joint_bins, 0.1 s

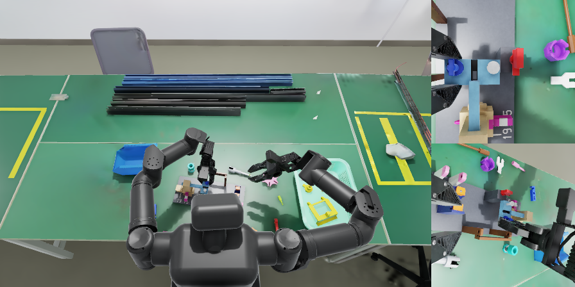R joints 102 -101 -89 -112 -47 10 52, 402 -171 225, 2 75 -67, 100 -1 1, 38. L joints 98 167 77 -55 -7 -56 -76, 414 55 98, -24 6 -97, 15 99 3, 36. Camera -161 -12 1384, 54 1 -84, 1 -100 -1

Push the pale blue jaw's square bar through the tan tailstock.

128 128 128 128 128 128 128 93 128 126 128 128 127 127 128 0
